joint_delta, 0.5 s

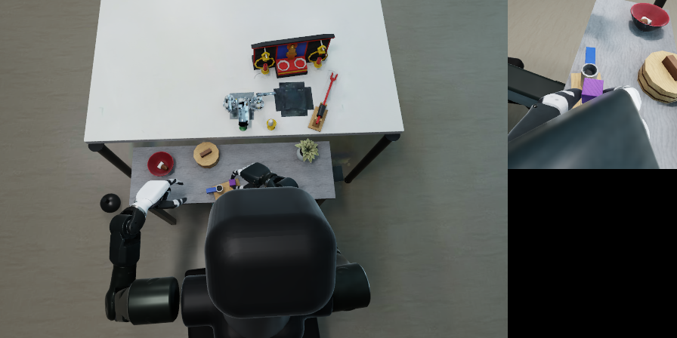R joints -20 -6 23 -6 -48 4 49, 357 42 6, -8 81 -59, 98 17 10, 20, tips -32 64 206, -24 102 200, -28 70 135, -50 80 129, -71 91 124. L joints 1 30 7 -31 30 10 -55, 323 206 72, 22 -73 -65, 97 20 11, 44, tips 10 51 215, 6 113 210, 19 64 148, 41 72 143, 64 83 142. Camera 33 -11 1188, 30 -2 -95, -6 -100 0

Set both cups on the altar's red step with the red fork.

R501498499498498500501526t502491501i501507502 L500500500500500500500506t500501500i500500500
